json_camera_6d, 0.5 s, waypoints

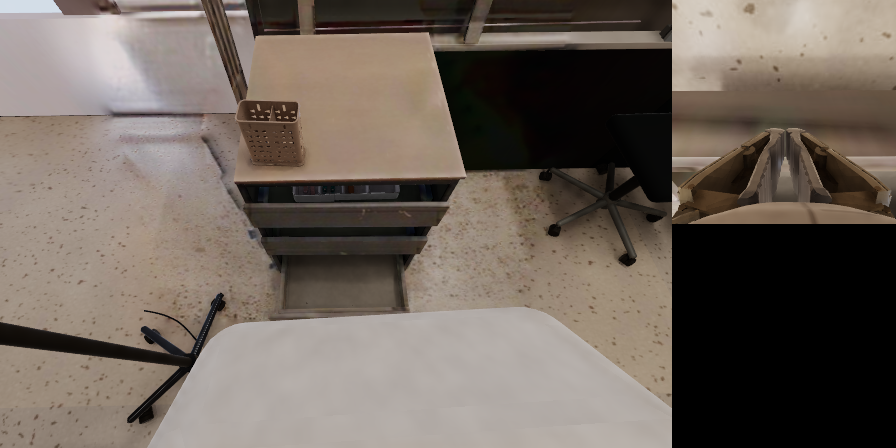R 127 412 1234, -1 13 99, -100 1 -1, 0. Camera 1454, 0 -46 -89
{"arm": {"position": [0.127, 0.412, 1.234], "rotation": [0.016, 0.992, -0.128, -1.000, 0.015, -0.012], "gripper": 0.000}}

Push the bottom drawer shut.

{"arm": {"position": [0.126, 0.394, 1.285], "rotation": [0.017, 0.991, -0.129, -1.000, 0.015, -0.012], "gripper": 0.000}}
